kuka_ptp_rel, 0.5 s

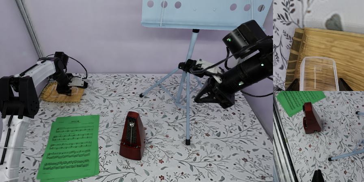R joints 37 81 98 -75 -20 -26, 220 -165 312, 22 56 -80, 93 -37 -1, 0. L joints -1 150 136 -55 -1 87, 589 391 31, 38 1 -93, -93 -2 -38, 55. Camera -165 8 671, 76 2 -65, 2 -100 -1

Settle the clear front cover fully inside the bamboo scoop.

L: PTP_REL {A1 0.06, A2 0.15, A3 -0.91, A4 1.36, A5 0.10, A6 0.32}
L: GRIP(47.7)
